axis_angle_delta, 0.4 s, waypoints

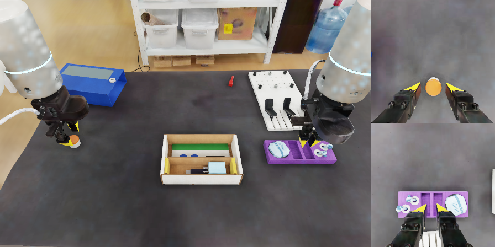R 574 -298 64, 0 0 -100, 2 100 0, 18. L 625 381 40, 0 0 -100, -100 2 0, 51. Camera 173 35 595, 67 0 -75, -1 -100 -1

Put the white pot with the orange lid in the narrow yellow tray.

right position: 0.0 0.0 0.0; gripper: 1.8
left position: 0.0 0.0 -1.1; rotation: -0.21 -0.47 0.86 0.2; gripper: 4.8
